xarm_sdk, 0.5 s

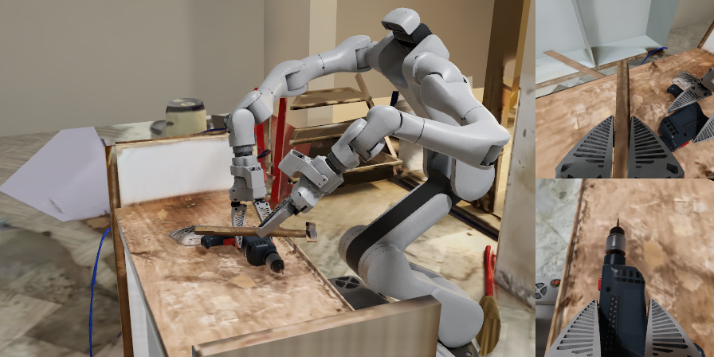R 543 170 55, -2 34 -94, 100 4 0, 83. L 575 343 170, 62 -30 -72, -44 -90 0, 26. Camera 1035 1703 828, -31 -89 -34, -95 33 0
right.set_servo_cartesian([543.4, 169.6, 55.4, -179.8, -19.7, 92.3])
right.set_gripper_position(586)
left.set_servo_cartesian([575.0, 343.0, 170.1, 179.8, -43.8, -25.7])
left.set_gripper_position(185)

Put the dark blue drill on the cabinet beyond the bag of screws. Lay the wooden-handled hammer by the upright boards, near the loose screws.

right.set_servo_cartesian([544.1, 171.8, 58.6, -180.0, -20.1, 92.5])
right.set_gripper_position(847)
left.set_servo_cartesian([575.4, 342.8, 172.5, 180.0, -44.1, -25.8])
left.set_gripper_position(0)
